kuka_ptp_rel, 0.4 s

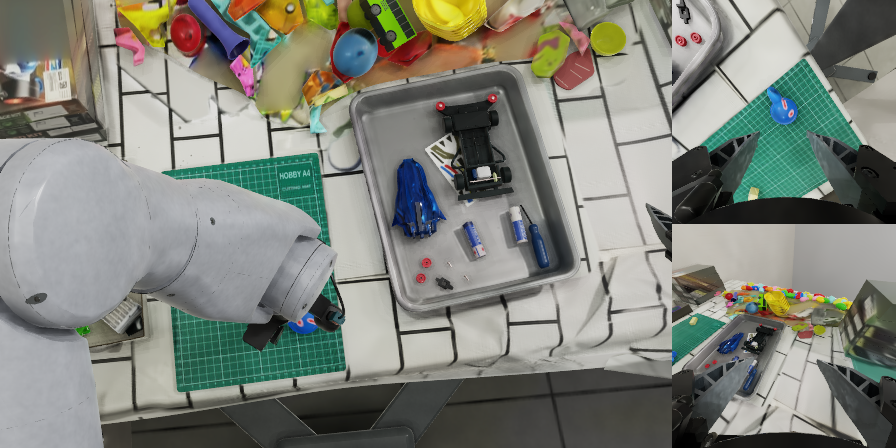R joints -14 21 -20 -112 71 1 19, 356 -385 202, 74 34 -58, 40 -92 -2, 78. L joints -22 -92 65 -108 -61 17 -15, 300 63 57, 1 0 -100, -81 59 -1, 60. Camera 155 14 997, 24 -2 -97, -9 -100 0

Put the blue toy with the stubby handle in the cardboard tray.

L: PTP_REL {A1 2.65, A2 -0.52, A3 -1.37, A4 1.19, A5 -3.32, A6 2.85, A7 1.43}
L: GRIP(59.2)
